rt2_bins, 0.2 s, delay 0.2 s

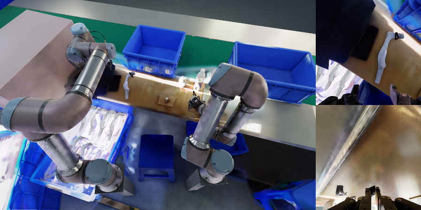R 486 -276 22, 75 17 -64, -23 97 0, 10. L 615 312 276, 4 -17 -98, 25 -95 17, 56. Camera -180 22 1066, 53 -3 -85, -7 -100 -1

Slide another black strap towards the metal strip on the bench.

0 128 131 128 128 128 104 225 128 128 128 128 128 128 92
